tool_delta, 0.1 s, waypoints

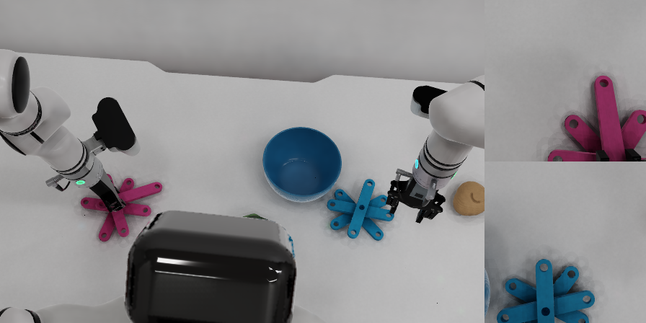R 282 944 409, -1 100 -1, 93 0 -37, 39. L -232 1009 462, 14 98 12, 50 3 -87, 21. Camera 1055, 0 88 47, 100 0 0

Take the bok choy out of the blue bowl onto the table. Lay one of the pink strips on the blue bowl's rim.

R500500500500500501499 L501501487499499500487
